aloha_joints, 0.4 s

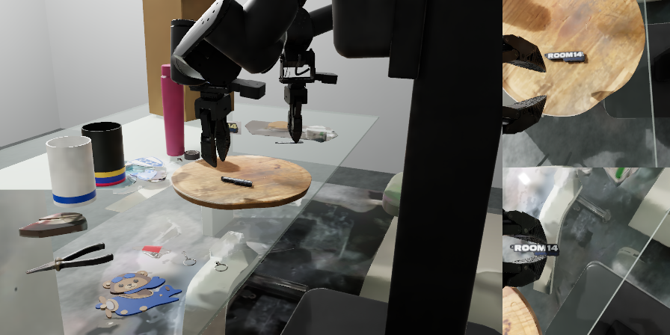R joints -17 -58 50 -110 96 -69 36, 223 -286 56, 0 -2 -100, -54 84 -2, 19. L joints -18 40 -45 -104 -58 -47 -77, 280 128 98, -1 -10 -99, 1 99 -10, 39. Camera -255 1147 481, 38 -87 -33, -92 -40 1
[-0.314, 0.700, -0.785, -1.822, -1.010, -0.819, -1.350, 0.41, -0.305, -1.008, 0.881, -1.924, 1.682, -1.204, 0.623, 0.21]

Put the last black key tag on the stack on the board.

[-0.245, 0.987, -0.627, -1.881, -0.942, -0.938, -1.118, 0.42, -0.227, -0.753, 0.771, -1.857, 1.188, -0.992, 1.262, 0.14]
